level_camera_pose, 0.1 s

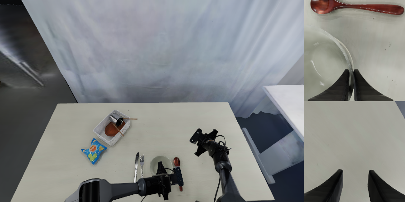R 303 780 400, 3 78 62, 61 -51 61, 30. L 87 862 221, 12 93 34, 18 32 -93, 3. Camera 955, 2 75 66, 100 -3 0
R576695350503578562561449561030 L522715305512593534518532407003

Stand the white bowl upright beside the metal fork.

L521722305509593535517533407000
